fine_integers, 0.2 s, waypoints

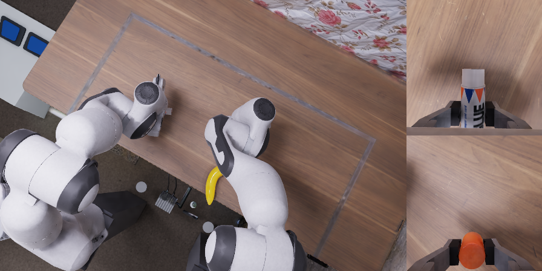R 553 -47 74, -14 20 -97, 53 -81 -24, 26. L 478 215 61, 2 1 -100, -93 -38 -2, 26. Camera 328 -49 1390, 11 6 -99, 48 -88 0
55284,-4743,7400,-27859,-8334,1135,2627,47771,21471,6115,-25908,17428,-145,2608

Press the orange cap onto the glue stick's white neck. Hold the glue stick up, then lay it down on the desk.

54821,-4316,9932,-26686,-7851,1296,0,47143,20934,9810,-26166,17620,-263,0
